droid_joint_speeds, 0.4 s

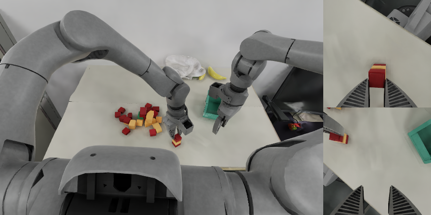R joints 36 -63 -125 -113 101 -78 -1, 411 -295 162, 0 0 -100, 70 -71 0, 51. L joints -27 -5 131 -95 -42 21 -39, 427 -111 67, 9 -9 -99, -56 82 -12, 30. Camera -86 -37 821, 67 0 -74, 4 -100 3

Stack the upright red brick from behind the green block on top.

[0.00, 0.00, 0.00, 0.00, 0.00, 0.00, 0.00, 0.57, 0.02, 0.01, 0.00, -0.01, 0.02, 0.02, 0.00, 1.00]
